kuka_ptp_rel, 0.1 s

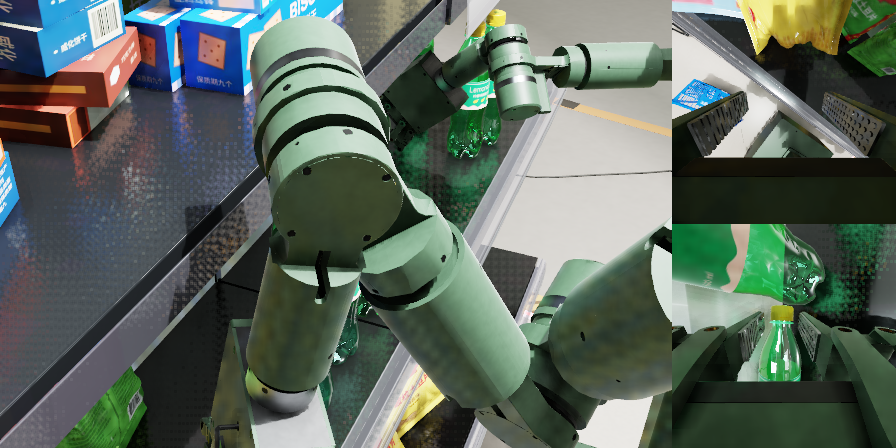R joints 114 -76 49 85 -16 -69 -42, 586 -455 44, 70 -25 -67, -70 -3 -71, 43. L joints -112 -121 92 -140 49 139 -5, 335 422 170, 24 -1 -97, 60 -79 16, 85. Camera 131 705 685, 33 -77 -55, -92 -40 0

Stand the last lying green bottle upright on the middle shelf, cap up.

R: PTP_REL {A1 0.57, A2 -0.28, A3 0.11, A4 -0.67, A5 0.45, A6 -0.32, A7 -0.04}
R: GRIP(42.6)
